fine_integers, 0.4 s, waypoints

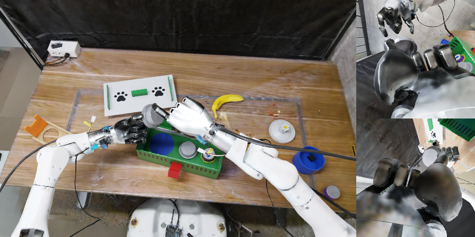R 472 41 355, 55 43 -71, -41 -60 -68, 80, tips -38 -117 241, -36 -211 242, -7 -144 142, 13 -146 137, 32 -150 128. L 484 100 299, -12 -74 66, 35 -65 -67, 74, tips -42 128 234, -45 219 234, -12 153 144, 5 159 133, 24 162 123. Camera 111 -8 1038, 46 2 -89, 5 -100 0
47151,4065,35514,-22942,8198,-5371,7955,-3791,-11690,24118,-3561,-21111,24192,-746,-14420,14214,1268,-14579,13723,3209,-14962,12794,48372,10031,29914,3699,11392,-26011,7356,-4199,12833,23408,-4474,21879,23440,-1232,15266,14427,533,15861,13307,2400,16229,12281

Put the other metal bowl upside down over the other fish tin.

47148,4051,35525,-22942,8208,-5360,8203,-3754,-11794,24130,-3554,-21087,24196,-746,-14420,14213,1269,-14578,13724,3209,-14962,12794,48649,8552,30511,3415,10791,-26199,2926,-4210,12805,23406,-4455,21830,23447,-1232,15266,14426,531,15863,13305,2400,16229,12281
